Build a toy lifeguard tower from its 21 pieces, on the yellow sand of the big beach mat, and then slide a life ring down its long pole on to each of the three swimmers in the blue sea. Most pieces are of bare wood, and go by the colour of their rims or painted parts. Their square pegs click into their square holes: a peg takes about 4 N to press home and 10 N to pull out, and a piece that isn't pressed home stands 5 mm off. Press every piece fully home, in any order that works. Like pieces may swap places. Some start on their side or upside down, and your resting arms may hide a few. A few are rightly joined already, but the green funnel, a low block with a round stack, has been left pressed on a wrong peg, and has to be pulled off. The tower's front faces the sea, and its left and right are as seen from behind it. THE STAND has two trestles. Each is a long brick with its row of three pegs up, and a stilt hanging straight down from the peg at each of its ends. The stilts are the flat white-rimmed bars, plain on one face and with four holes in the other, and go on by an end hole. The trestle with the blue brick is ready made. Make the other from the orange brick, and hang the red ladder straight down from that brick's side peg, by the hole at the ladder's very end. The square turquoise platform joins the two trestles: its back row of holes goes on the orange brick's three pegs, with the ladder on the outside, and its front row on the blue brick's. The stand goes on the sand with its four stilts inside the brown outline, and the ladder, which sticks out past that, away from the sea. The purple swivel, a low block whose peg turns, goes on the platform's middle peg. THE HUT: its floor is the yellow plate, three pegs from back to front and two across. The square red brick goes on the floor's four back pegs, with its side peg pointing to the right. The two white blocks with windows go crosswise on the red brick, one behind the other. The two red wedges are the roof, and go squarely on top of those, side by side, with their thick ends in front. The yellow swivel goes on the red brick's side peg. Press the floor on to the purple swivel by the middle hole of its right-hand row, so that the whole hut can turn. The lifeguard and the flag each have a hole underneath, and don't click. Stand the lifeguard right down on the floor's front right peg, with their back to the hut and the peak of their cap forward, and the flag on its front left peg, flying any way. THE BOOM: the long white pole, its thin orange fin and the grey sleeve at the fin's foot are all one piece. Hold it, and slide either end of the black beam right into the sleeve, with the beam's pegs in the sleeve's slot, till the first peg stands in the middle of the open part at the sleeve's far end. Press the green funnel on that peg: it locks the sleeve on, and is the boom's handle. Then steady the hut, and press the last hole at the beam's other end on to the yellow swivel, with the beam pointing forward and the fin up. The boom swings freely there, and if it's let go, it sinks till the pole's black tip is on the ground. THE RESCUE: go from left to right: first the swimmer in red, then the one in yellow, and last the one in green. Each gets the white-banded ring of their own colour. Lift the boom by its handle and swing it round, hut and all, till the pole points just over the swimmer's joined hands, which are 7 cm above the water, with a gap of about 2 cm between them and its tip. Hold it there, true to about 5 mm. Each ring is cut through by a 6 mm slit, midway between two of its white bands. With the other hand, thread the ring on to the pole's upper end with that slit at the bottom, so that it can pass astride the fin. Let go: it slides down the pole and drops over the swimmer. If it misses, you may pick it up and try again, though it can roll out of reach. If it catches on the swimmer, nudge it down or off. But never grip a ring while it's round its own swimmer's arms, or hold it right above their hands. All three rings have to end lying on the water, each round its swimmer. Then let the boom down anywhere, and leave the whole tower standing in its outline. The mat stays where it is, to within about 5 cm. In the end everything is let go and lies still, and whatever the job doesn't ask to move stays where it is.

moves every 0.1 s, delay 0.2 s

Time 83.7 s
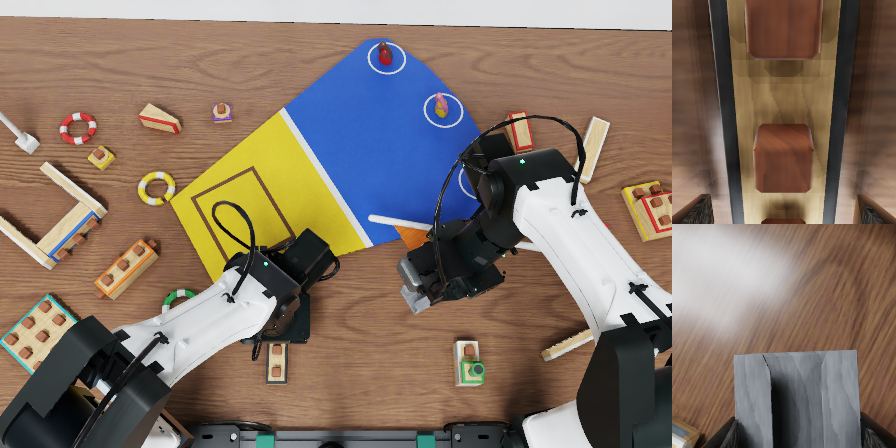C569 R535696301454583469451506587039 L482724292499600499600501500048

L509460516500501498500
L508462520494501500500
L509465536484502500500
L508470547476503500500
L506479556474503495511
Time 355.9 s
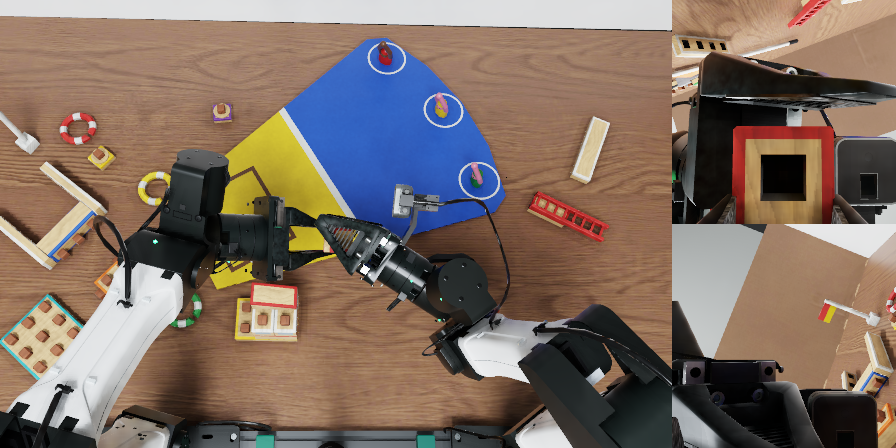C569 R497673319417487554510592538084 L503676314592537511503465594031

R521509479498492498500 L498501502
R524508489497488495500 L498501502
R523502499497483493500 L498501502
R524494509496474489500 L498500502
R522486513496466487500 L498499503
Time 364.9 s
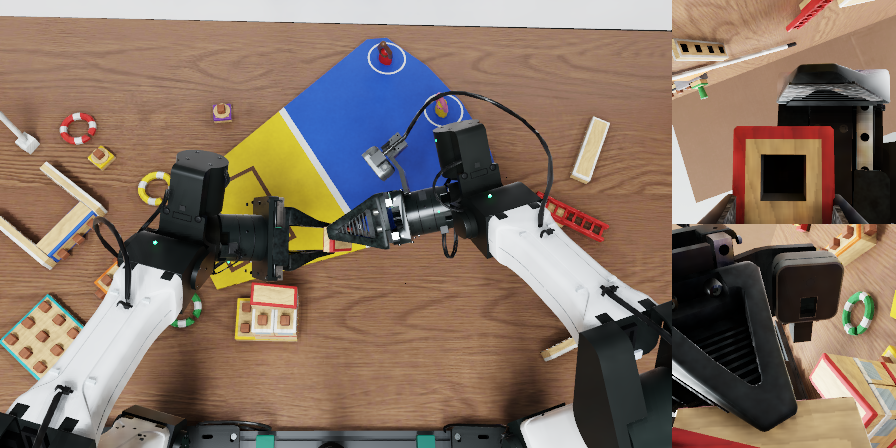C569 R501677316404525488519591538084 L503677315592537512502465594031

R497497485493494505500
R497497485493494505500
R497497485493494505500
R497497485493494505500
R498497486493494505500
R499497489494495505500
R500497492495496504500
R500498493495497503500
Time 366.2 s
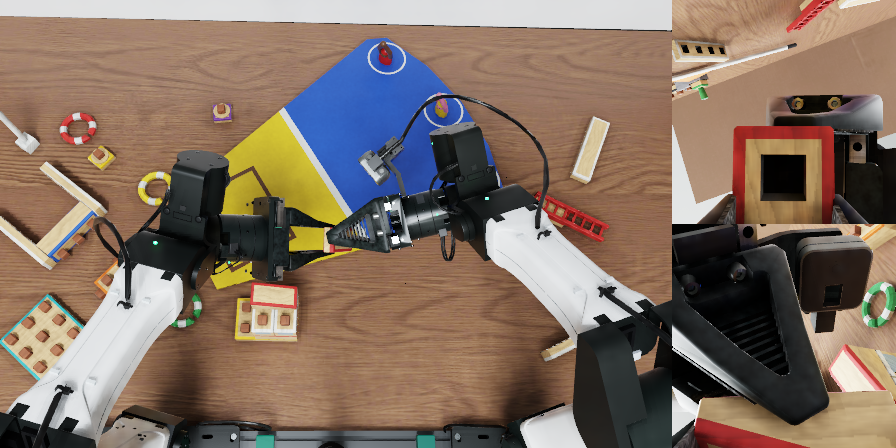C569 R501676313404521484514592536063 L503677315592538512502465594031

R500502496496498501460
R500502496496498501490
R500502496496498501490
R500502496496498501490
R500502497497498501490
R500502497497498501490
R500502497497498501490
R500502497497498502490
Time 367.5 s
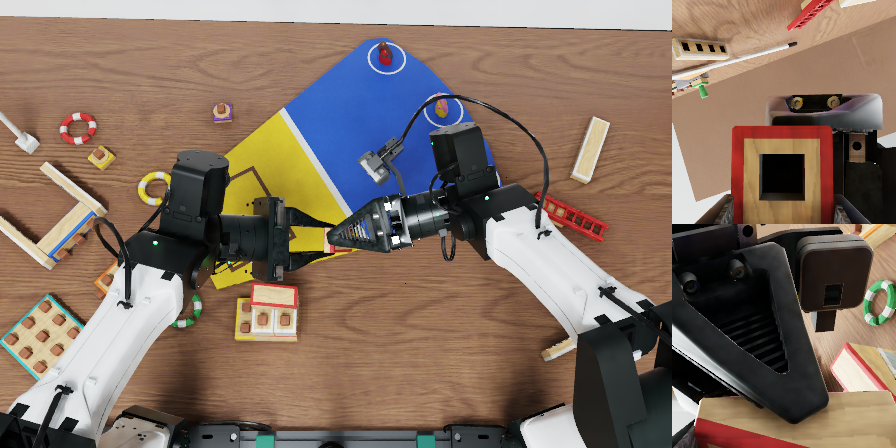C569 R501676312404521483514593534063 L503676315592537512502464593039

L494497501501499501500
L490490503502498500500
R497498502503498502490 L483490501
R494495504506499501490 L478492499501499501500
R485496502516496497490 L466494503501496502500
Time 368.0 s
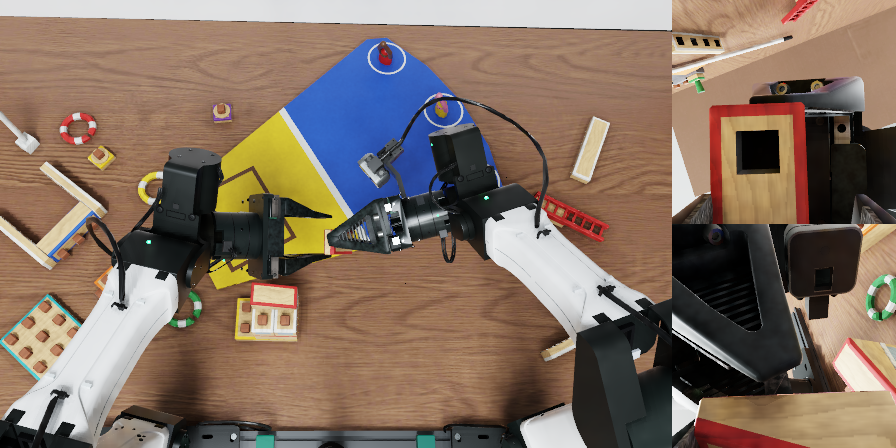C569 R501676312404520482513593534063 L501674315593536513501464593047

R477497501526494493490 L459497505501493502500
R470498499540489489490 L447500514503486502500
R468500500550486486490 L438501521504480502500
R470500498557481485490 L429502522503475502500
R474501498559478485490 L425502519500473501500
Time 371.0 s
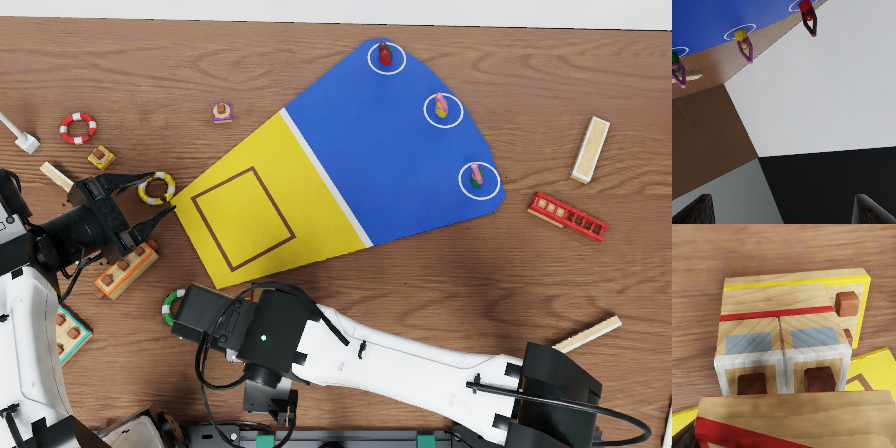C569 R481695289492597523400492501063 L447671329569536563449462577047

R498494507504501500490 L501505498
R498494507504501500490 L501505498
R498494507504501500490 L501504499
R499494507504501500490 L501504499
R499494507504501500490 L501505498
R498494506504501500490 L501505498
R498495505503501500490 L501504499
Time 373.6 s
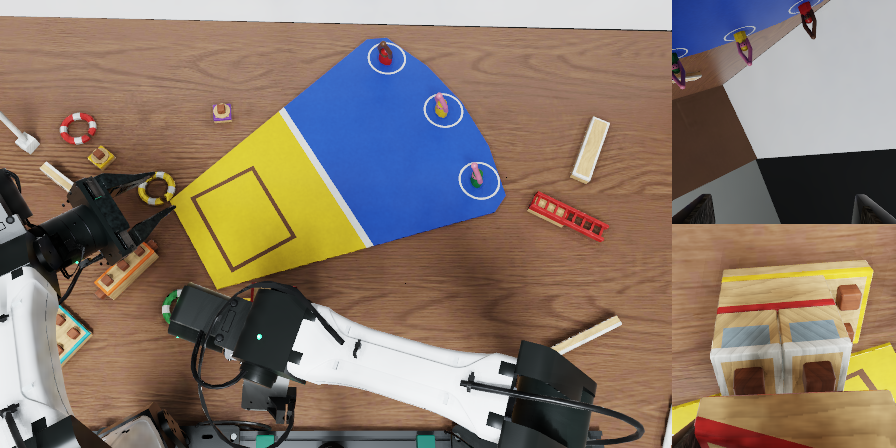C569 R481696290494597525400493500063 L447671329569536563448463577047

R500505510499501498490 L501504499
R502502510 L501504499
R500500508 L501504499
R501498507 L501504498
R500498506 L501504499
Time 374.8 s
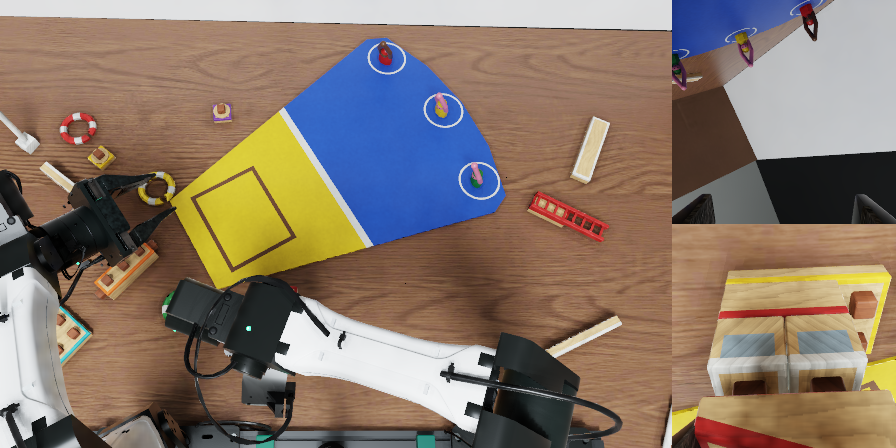C569 R481699292497597524400497500063 L447672329569537563448464578047

hold
hold
hold
R501505501500500498508
R501511500499500497500
R502516500498500496500
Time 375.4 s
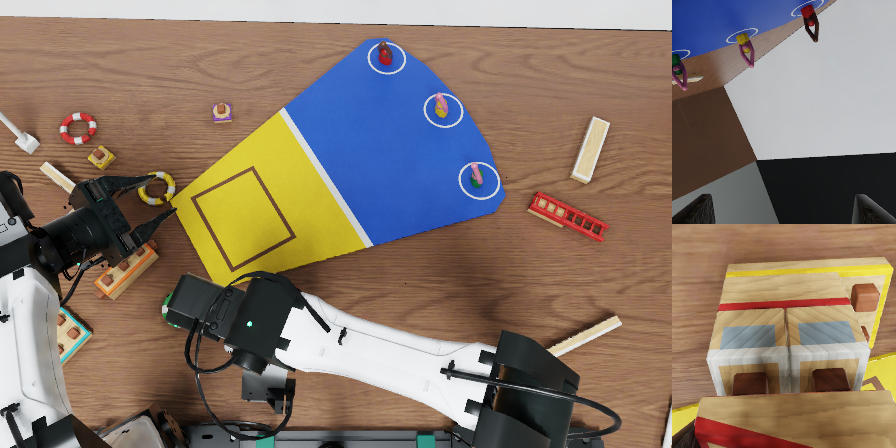C569 R481699293498597524400497501063 L447672329569537563448464578047

R502517500498500495500
R506522496496500494500
R509528493494501493500
R513537489492501490500
R517544486490501488500
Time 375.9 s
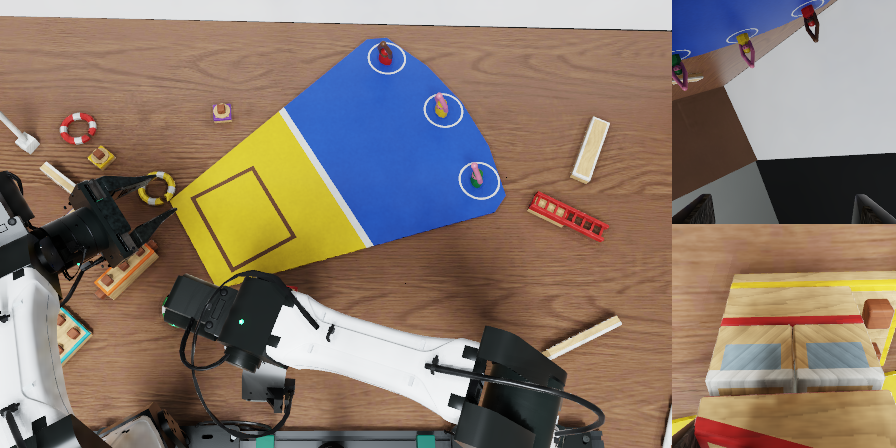C569 R482702293501597523400501500064 L447672329569537563448464578047

R517542486490501489500
R516537487491501490500
R516536487491501490500
R516536487491501490500
R512526490494501494500
R507516494497501497500
R508517494496501496500
R508517494496501496500
R508517494496501496500
R508517494496501496500
R508517494496501496500
R508517494496501496500
R508517494496501496500
R508517494496501496500
R507512495497500497490 L492500505502500508500
R506508496498500497490 L484500510503500515500
R504504498499500498518 L467507517504503530500
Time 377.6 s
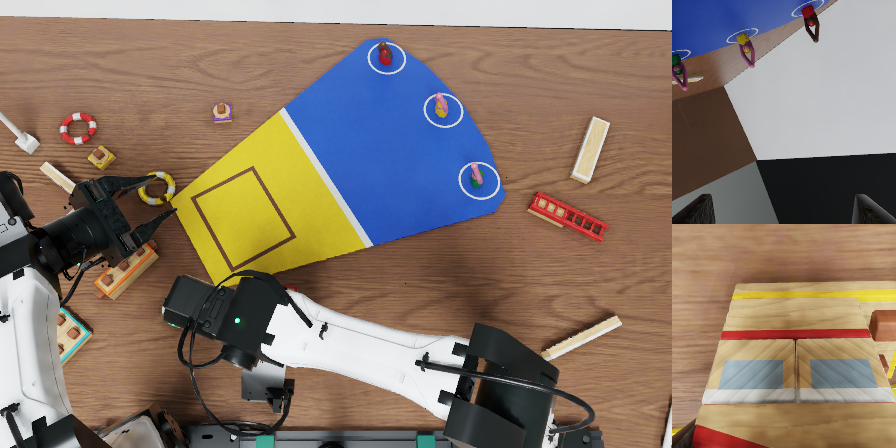C569 R482704293503598521400503501063 L448673328569537563448464578047

R501501500500500499518 L452512522506505543500
R501501500500500499512 L439519520506511553500
L433523515502515559500
R500496496500499500500 L429523508499522560500
R499492493 L427522502495527560500
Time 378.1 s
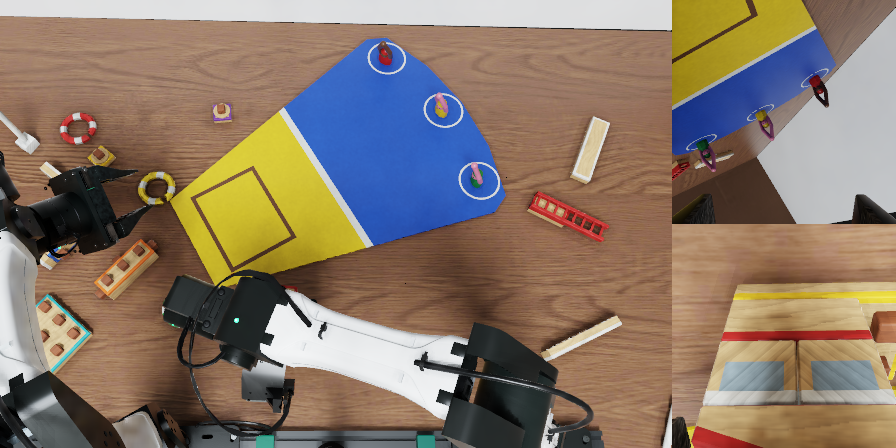C569 R482704293503598521400503501079 L436680333555560558470449581047

R498481492 L426520495490533557500
R498472492 L426518490486536554500
R496472493 L426514485483540549500
R496474493501500504500 L427511481479543545500
R495481493501500504500 L429506478475545540500
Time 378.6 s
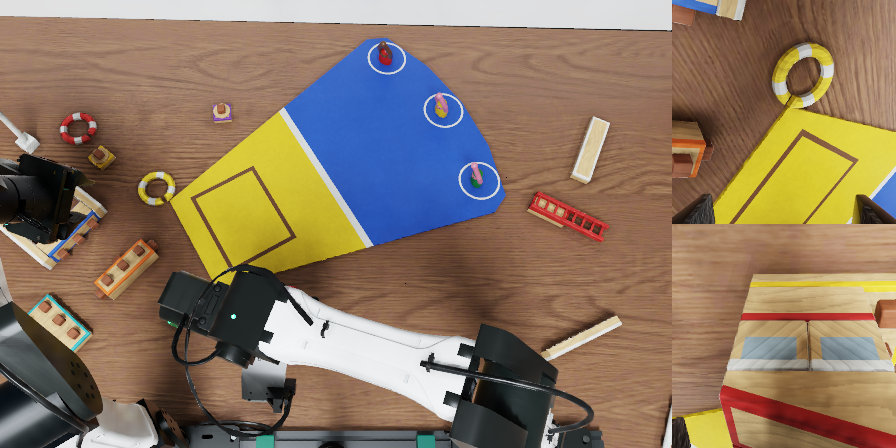C569 R483699292506598520400506501079 L413690332523590536533458584047

R496486494501500504500 L431502475473547536500
R497489494501500503500 L432498473470548531500
R498490493501500503500 L434494471467548527500
R497491493501500503500 L438493472467545521500
R497491493501500503500 L442493473467542517500
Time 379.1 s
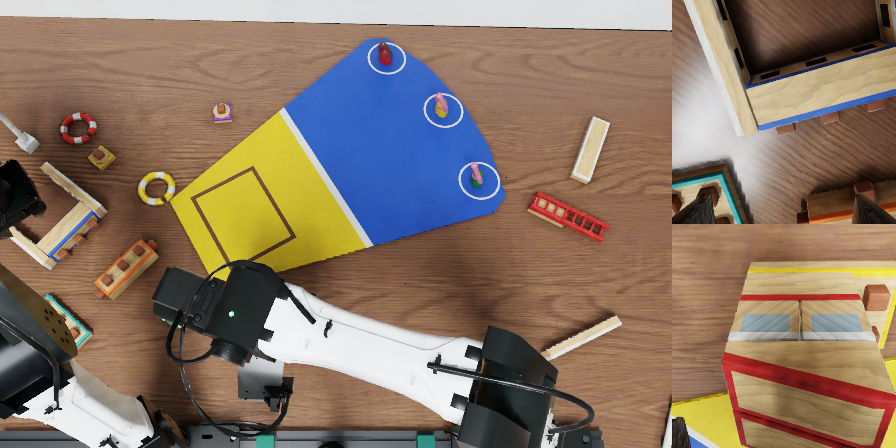C569 R482696292505598520400505501079 L392695323494600501584505555047

R497491493501500503500 L453502477474531512500
R498491494501501503500 L463510480480523508500
R498491494501501503500 L476510485487513505500
R498492494501500503500 L484510488492507503500
R498492494501500503500 L490507492495503502500
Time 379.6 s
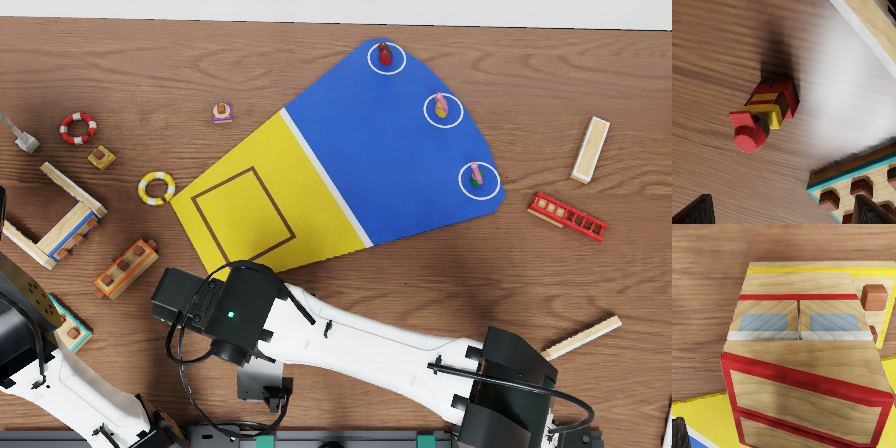C569 R482695292505598520400505501079 L376697314474594477595529509047

R498492494 L491505496497501502500
R498492494 L492503497498501502500
R498492494 L492503498
R498492494 L492503498
R498492495 L492503498
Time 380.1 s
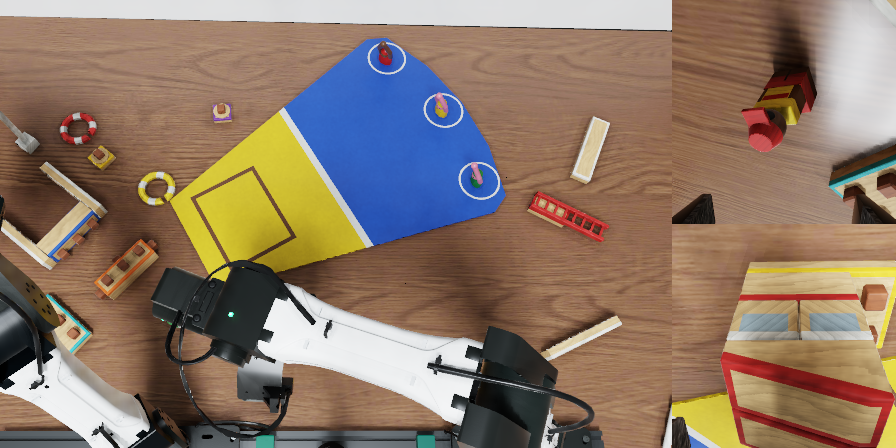C569 R482695292505598520400505501079 L374698312472592474595530503047

R500493497 L492502498498499502500
R500496498 L492503498498498502500
R501498499 L492502498499499502500
L492501498499499503500
L493500498499499503500
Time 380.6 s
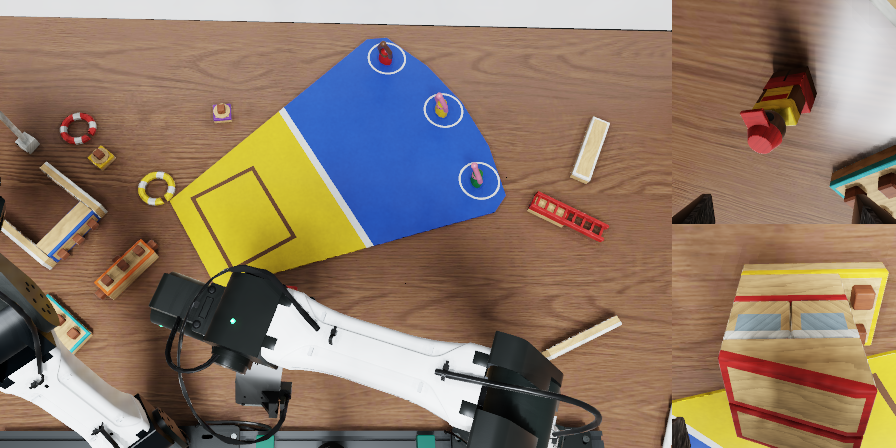C569 R481694291503598521400503500079 L374699312472592474596530502047

L493500498499499503500
L493501498499498502500
L493501499
L493501499
L493501499
L493500499
R501502499 L493501499
R501502499 L493500499
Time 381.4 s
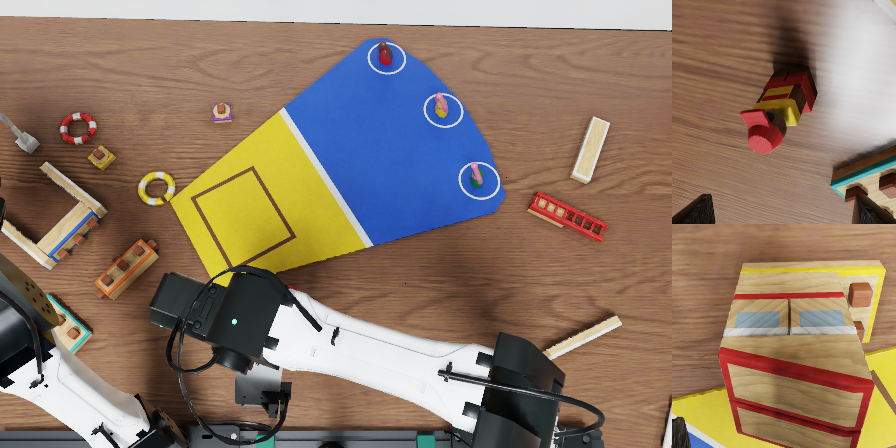C569 R481693291502598521400502501079 L374699312472592473595530502047

R501502499 L493499499
R502502500 L493498500
R502502500 L494498500
R502502500 L494498501
R502502500 L495497502
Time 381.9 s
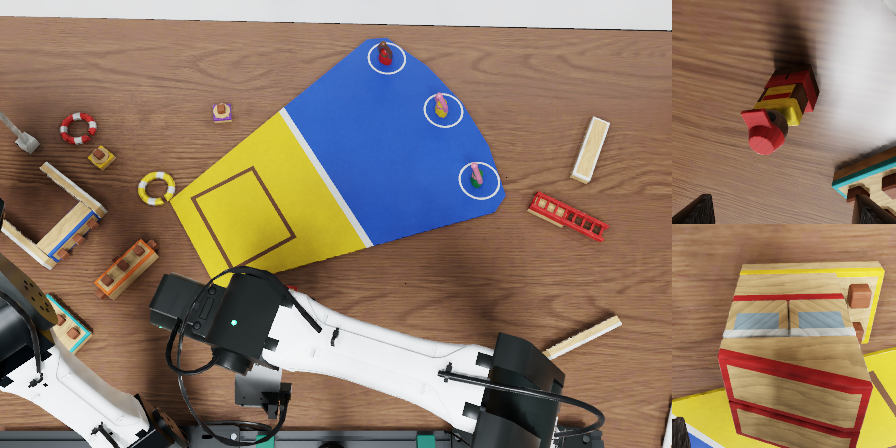C569 R481693291502598521400502501079 L374700312472592472596530502047

R502502500 L495497502
R502502500 L494501500
R502502500 L492505499
R502502500 L490514496
R502502500 L490522492500499502500
R502502500 L492527489
L492527489
L493523491
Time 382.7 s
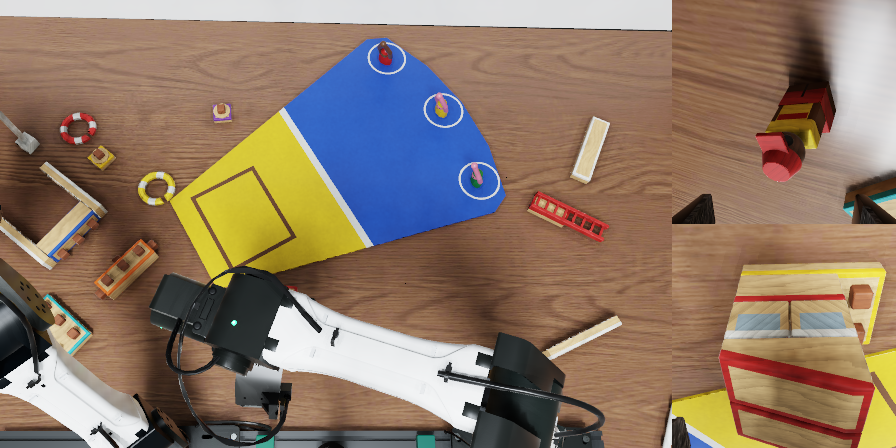C569 R481693291502598521400502501079 L371704311470592474595532505047

L495520491
L497514493
L498509495
L498505497
L498504498
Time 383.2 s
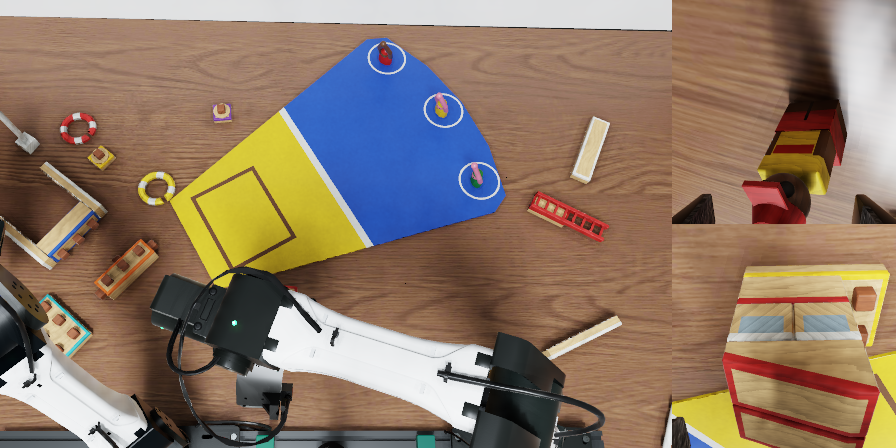C569 R482693290503598521400503501079 L368711309470592474595532505047

L498504498
L498504498
L498504498
L498503498
L499503498
L500502498
L500502499
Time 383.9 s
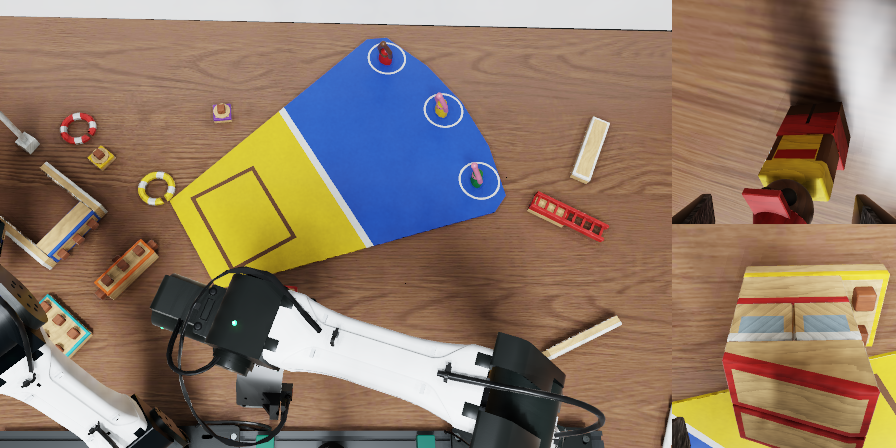C569 R482693290503598521400503501079 L368712308470592473595532504047

hold
hold
L500501500500500500460
L500501500500500500460
L500501499500500500474
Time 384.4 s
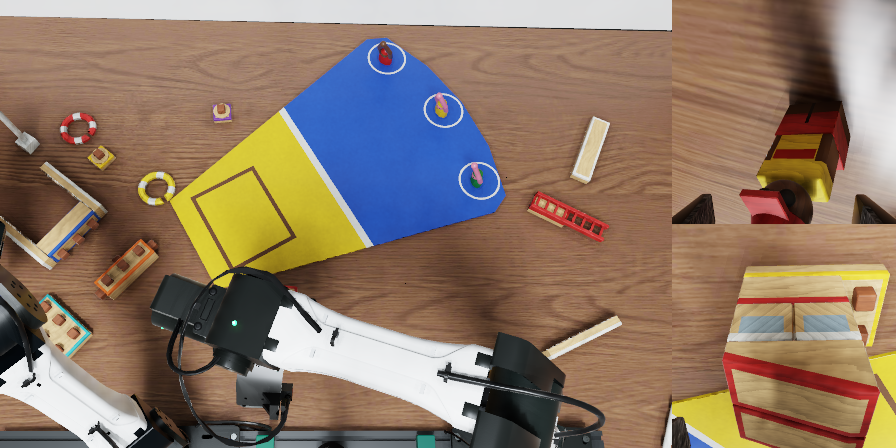C569 R482693290503598521400503501079 L368712308470592473595532504037

L500501499500500500480
L500501499500500500480
L500500500500500500480
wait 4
R504497511500504500500 L498486502502500501490
R510495523500508500500 L496471504504500503490
R520488543500514500500 L500459508505500504490
R527483558500519501500 L502449515507499505490
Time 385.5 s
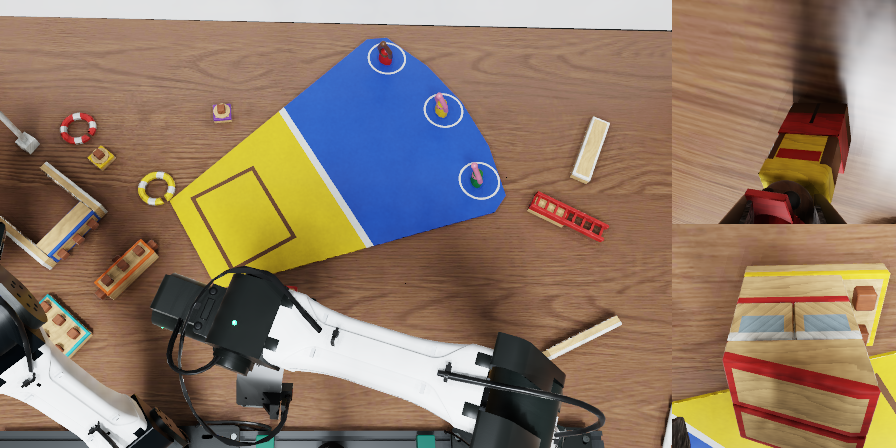C569 R482693291503598521400503502079 L368712308471592472595531504020

R533480566501522503500 L518445524511495505490
R537482567502523503500 L532444533515490505490
R545496562501523501500 L555449542519484502490
R549508560501523501500 L569454545522479500490
R550515552500522501500 L579457539521473498490
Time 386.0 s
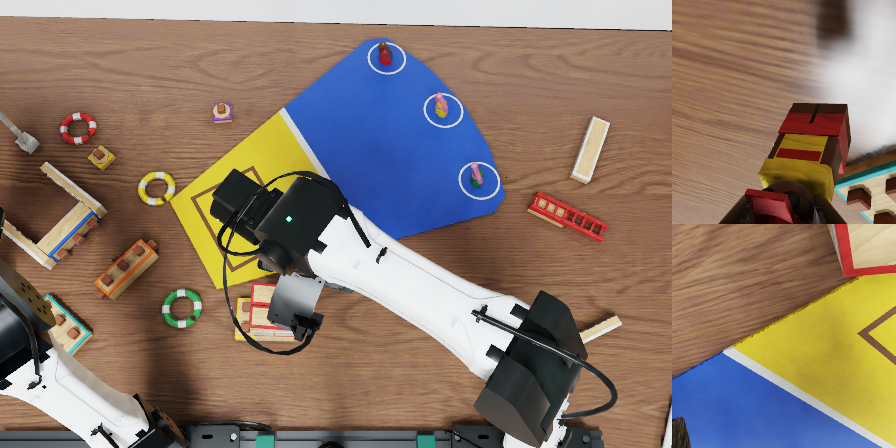C569 R499689314510598519405504530079 L375701310473592471595530507020

R550518545500520500500 L584457534520470497490
R534513529500513500500 L586459525519467496490
R518508517500507500500 L588460518517465495490
R506505507 L590471506512463494490
R501504504 L591482498507462493490
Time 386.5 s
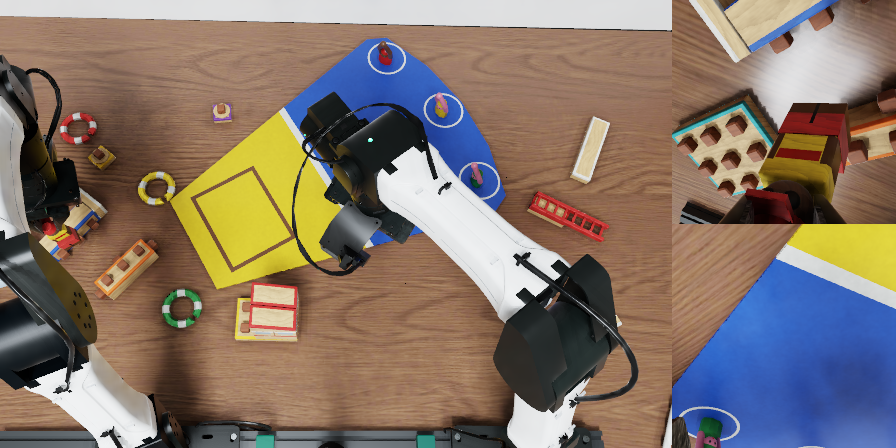C569 R520692332514598516417503556079 L408690320485596477591522535020

R501504504 L592495488503460493490
R501504504 L592504480499459492490
R501504504 L589506471496458494490
R501504504 L587505465493457496490
R501504503 L574506464492460498490
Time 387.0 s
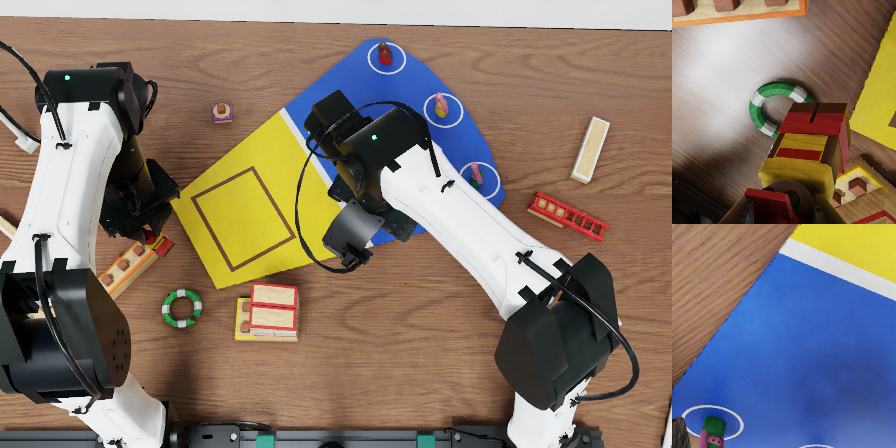C569 R520692332514598516417503556079 L443689315499596473572519567020

R501504502 L562508465492464499490
R500504501 L540515475492472500490
R500504501 L525520484493479500490
R500504501 L513516492496486499490
R500504501 L509511494497492499490
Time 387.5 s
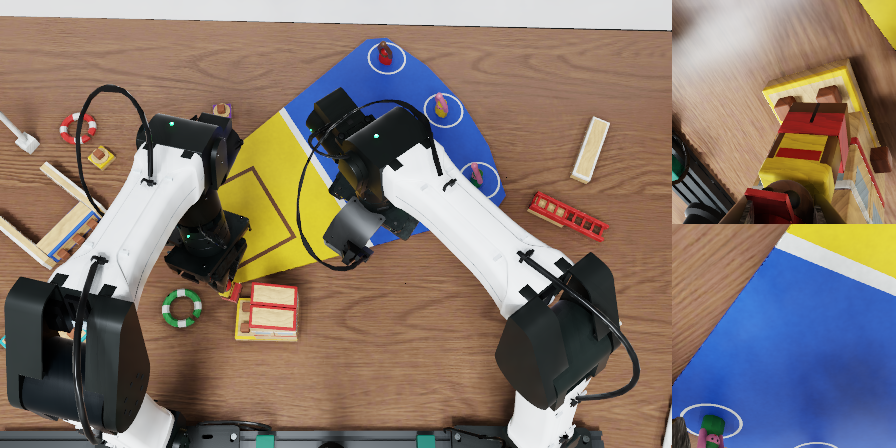C569 R520692333514598517418502557079 L466697302510593464542529586020

R500504500 L508505495498495499490
R500504500 L508501496499497498490
R500504500 L507499497
R500504500 L507498497
R500504500 L507498498
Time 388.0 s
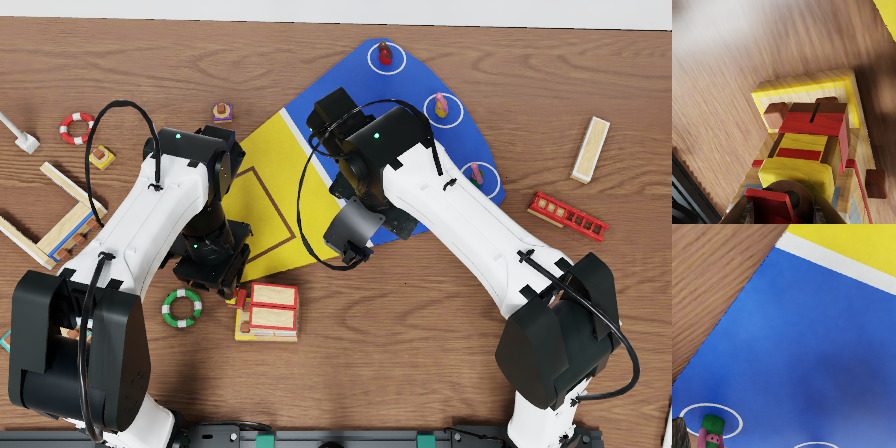C569 R520692333514598517418502557079 L467702301512592463534531589020

R500503500 L507498498
L507498498
L507498498
L507498498
L506498498
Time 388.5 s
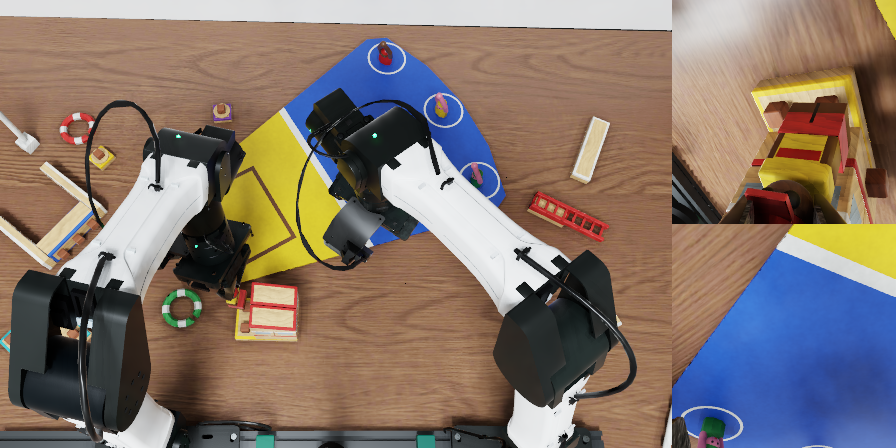C569 R520693333514598516418503557079 L467702301512592463534531589020

L504499498
L502499499
hold
hold
hold
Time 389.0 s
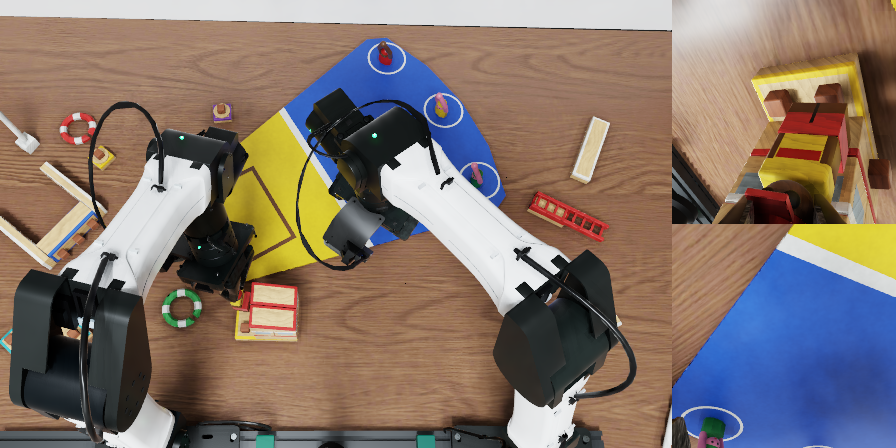C569 R520693333514598516418503557079 L468702301514591462534532589020

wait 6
L501503499500494501490
L503507499499488502490
L502505498499489502490
L502501498499493501490
L501498499500497500490
L501498499
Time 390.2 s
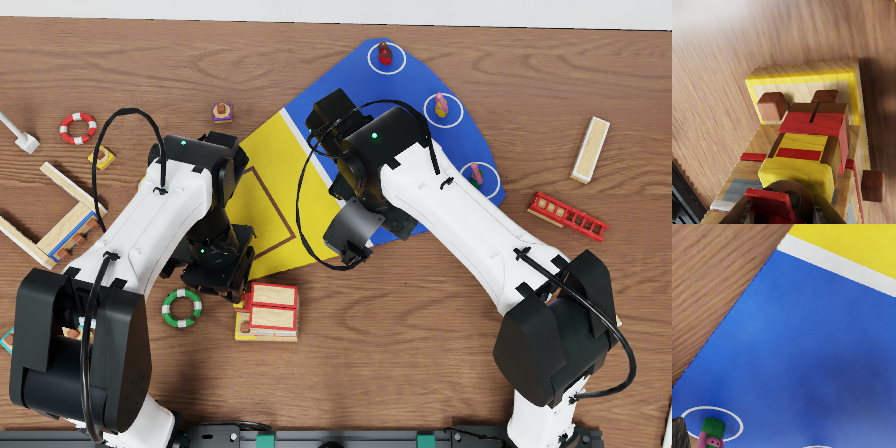C569 R520693333514598516418503557079 L469704301516591463526533591020

hold
hold
hold
hold
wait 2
L499504500500499499508
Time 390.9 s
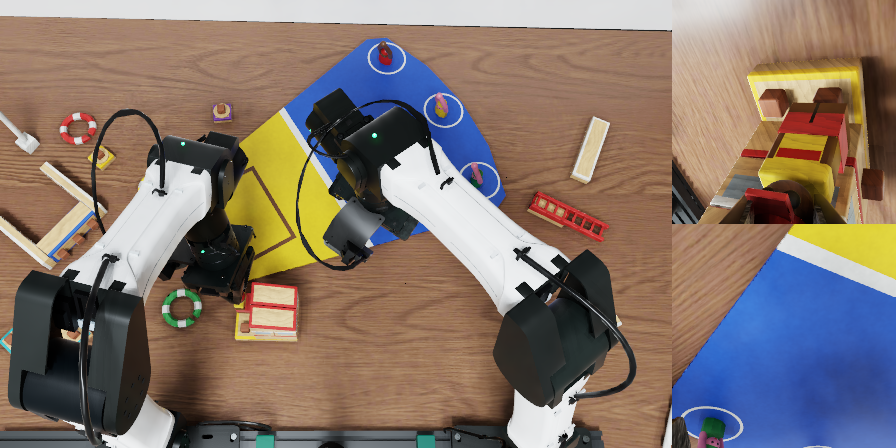C569 R520693333514598516418503557079 L469703300516592463524532591020

L498508500499498498500
L498510500
L499510500
L498511501
L497512500
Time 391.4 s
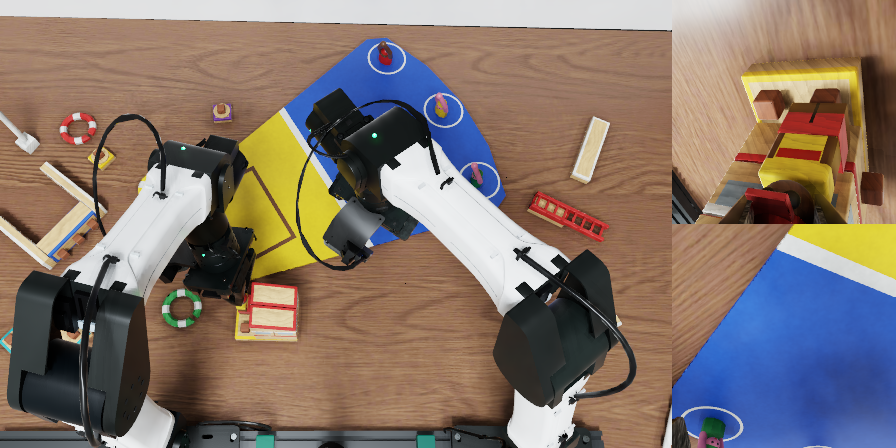C569 R520693333514598516418503557079 L470705300518592464524531592020

L497510499
L497510498
L497510498
L497510498
L497510498
L497510498
L497510498
L497510498
L497510498
L497510498
L497510498
L497510498
L500497502502501500490
L503483505506501499490
L503480501505501499490
L502480497503501500490
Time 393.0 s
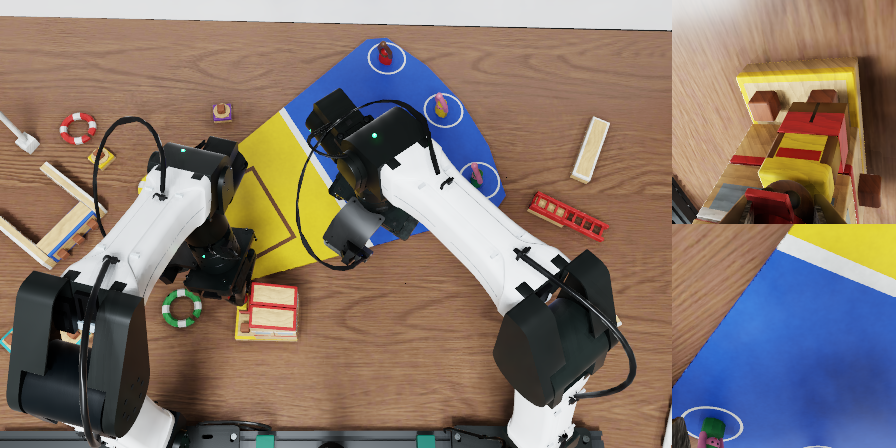C569 R520693333514598516418503557079 L470705301519592465524530592020

L498492499497499501490
L494503503494498501490
L494506508496498500490
L495507510497499500490
L497504509
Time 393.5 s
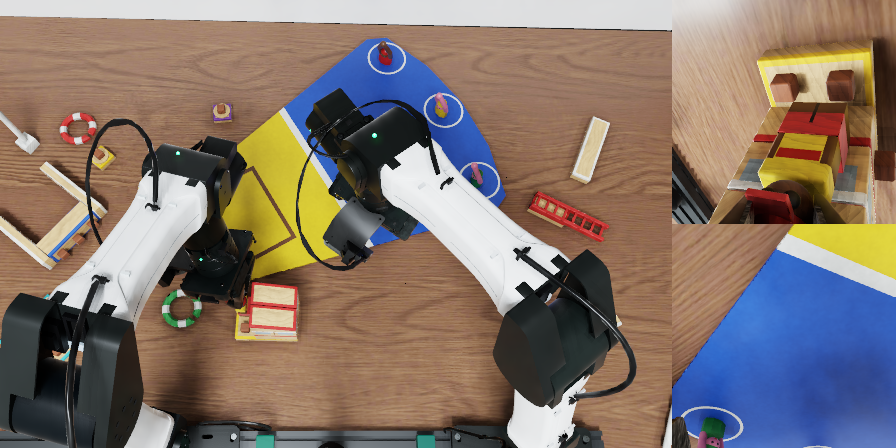C569 R520693333514598516418503557079 L470702298518592465525530592020

L498502509
L498502509
L498502509
L498502509
L498502509
L498502509
L498501506
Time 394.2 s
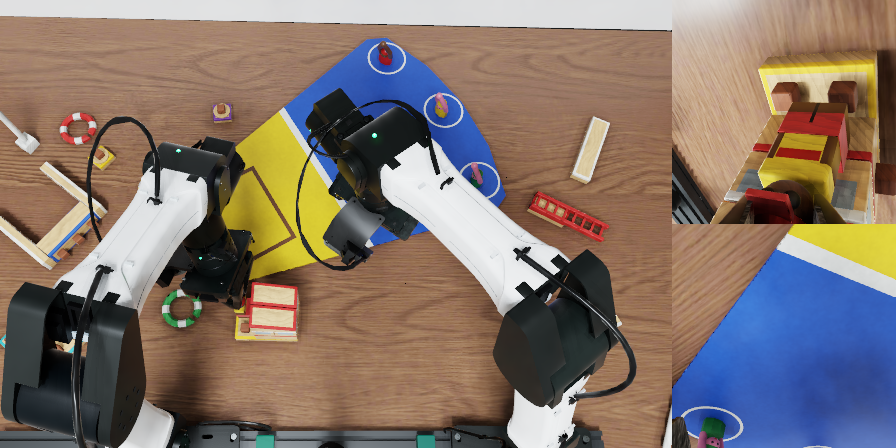C569 R520693333514598516418503557079 L469703299518591464524532592020

L499500504
L499500502
hold
hold
hold
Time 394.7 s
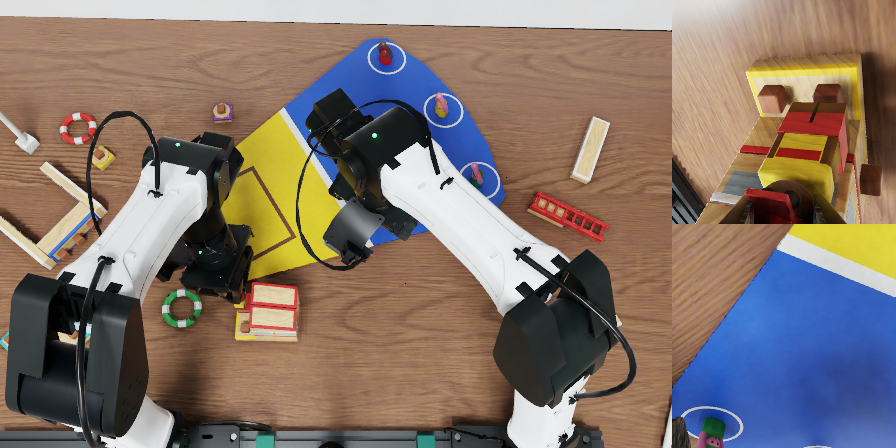C569 R520693333514598516418503557079 L469703301519591464524532592020

L499504501500500500508
L499507501
L500510500
L499512497
L499514494497500501500
L498514491496500501500
L498512490496500501500
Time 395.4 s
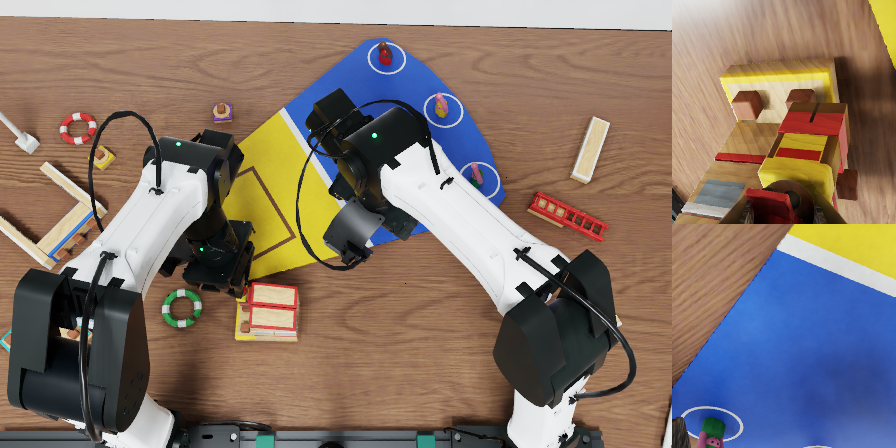C569 R520693333514598516418503557079 L470705303520592467524529593020

L498511489495500501500
L498511489495500502500
L498511489495500502500
L498511489495500502500
L498511489495501502500
L498511489495501502500
L498511489495501501500
L498511489495500502500
L498511489495500502500
L498511489495500502500
L498511489495501502500
L500501494498501501490
L501491499501500500490
L502487502
L502483505
L501486504
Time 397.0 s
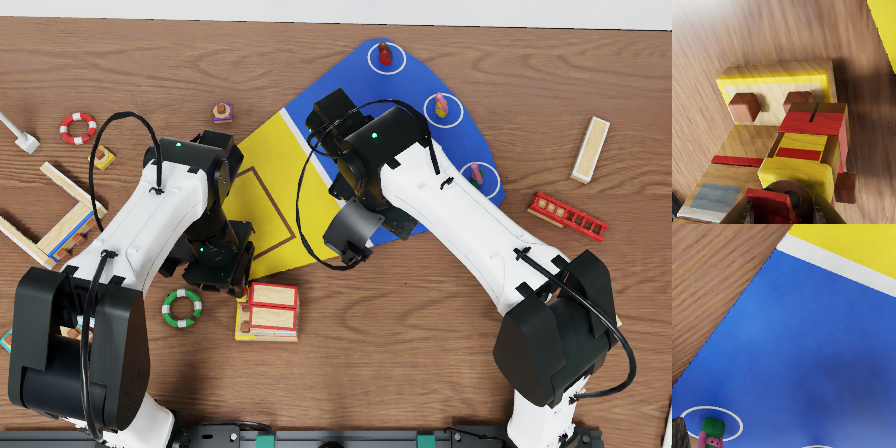C569 R520693333514598516418503557079 L470705303520592467524528593020

L500490502502500500490
L499499492498500501490
L497504483495500502490
L497505483495500502490
L497505483495500502490
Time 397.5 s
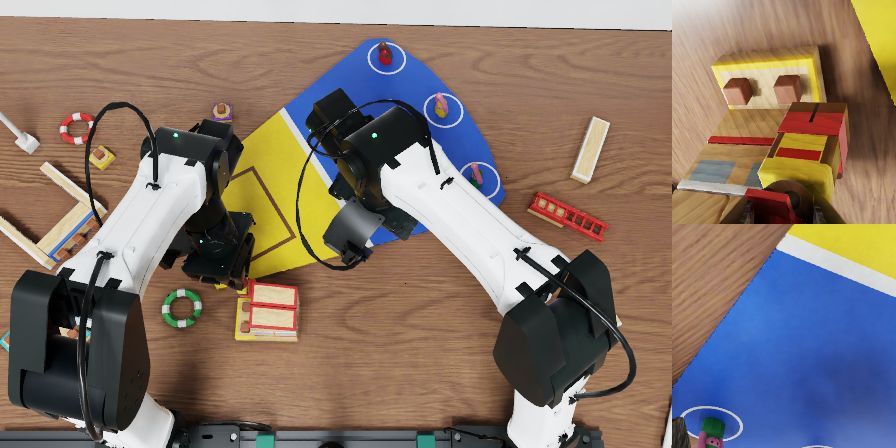C569 R520693333514598516418503557079 L470702305520593468524527593020

L498502487497500502490
L498501489497501502490
L498501490497500502490
L498501490
L498501490
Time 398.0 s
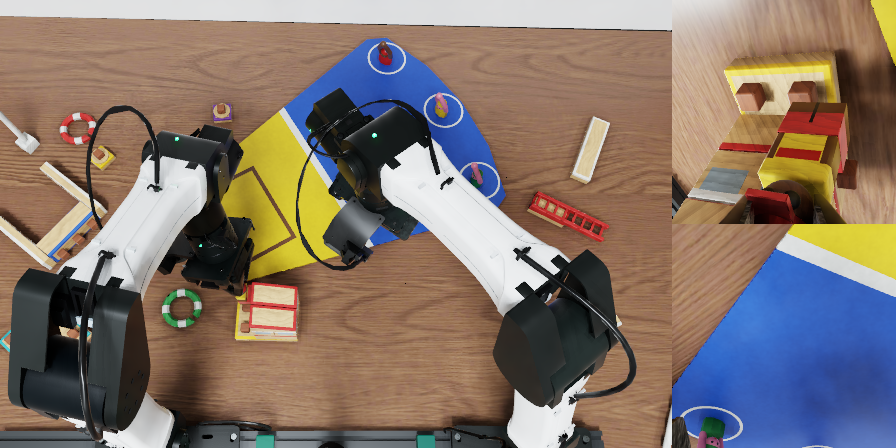C569 R520693333514598516418503557079 L470703303520592466524529593020

L498501490
L498501490
L498501490
L498500492
L499499495
L499499497
L499499498
L499499498
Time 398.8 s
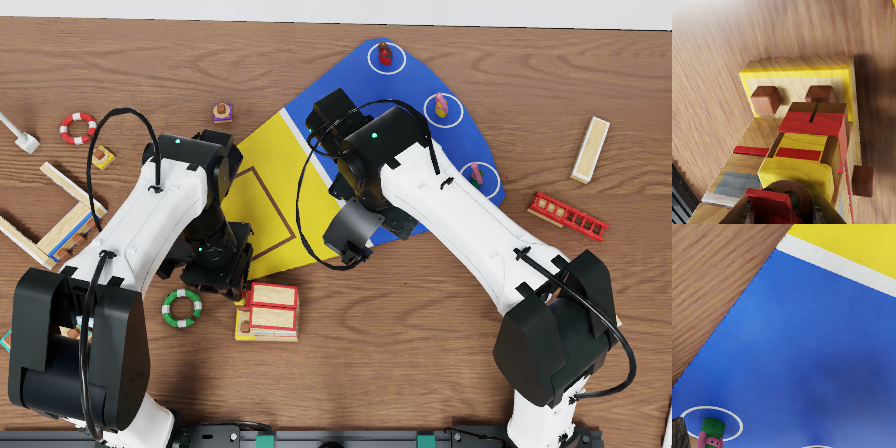C569 R520693333514598516418503557079 L469704301519591463523532592020

L499498499
L499498499
L499498499
L499498499
L499498499
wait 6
R497504498498506504500
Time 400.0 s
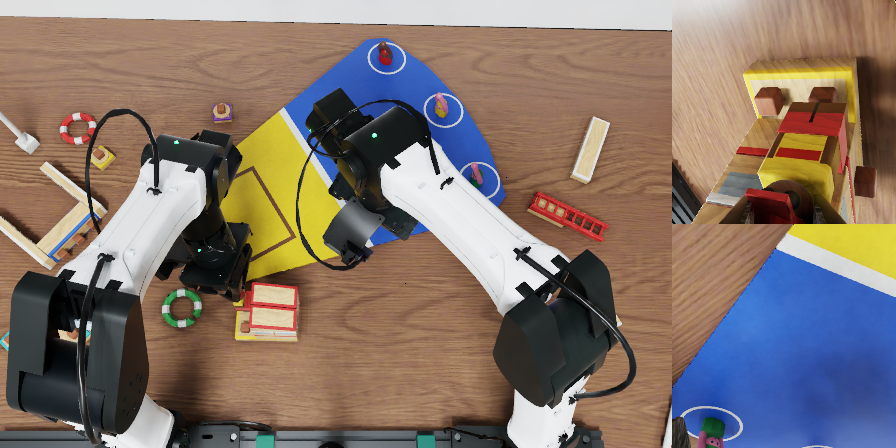C569 R520693333514598516418503557079 L469703301519591464523532592020

R494509497497511507500
R487517493492524515500
R481525490488535521500
R478531484482544525500
R476533478477548526500
R475530475472551526500
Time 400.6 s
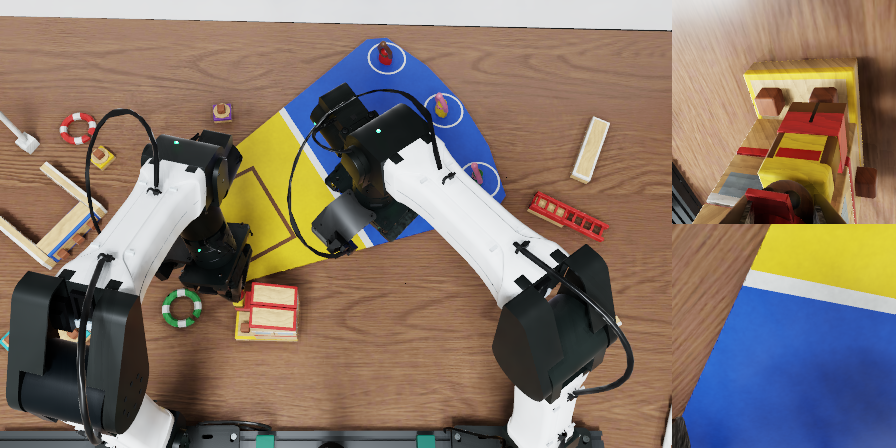C569 R516697333501599511432493573079 L469703301519591464523532592020

R473526474469552525500
R473520474465552524500
R473517474461551523500
R475511475457549521500
R477508475454548520500
